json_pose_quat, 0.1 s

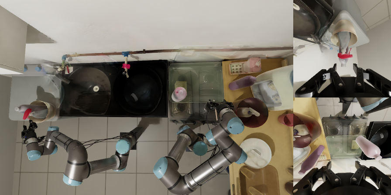R 368 -371 437, 48 0 -88, 0 100 -1, 88. L 175 1071 335, 69 60 -41, -67 74 -3, 63. Camera 299 3 1531, 8 9 -99, 1 -100 -9
{"right": {"position": [0.368, -0.371, 0.437], "rotation": [0.249, -0.003, 0.968, -0.003], "gripper": 0.088}, "left": {"position": [0.175, 1.071, 0.335], "rotation": [0.512, -0.309, 0.781, 0.180], "gripper": 0.063}}

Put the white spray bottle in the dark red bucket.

{"right": {"position": [0.369, -0.376, 0.436], "rotation": [0.246, 0.016, 0.969, 0.000]}, "left": {"position": [0.175, 1.071, 0.333], "rotation": [0.510, -0.309, 0.782, 0.179], "gripper": 0.064}}
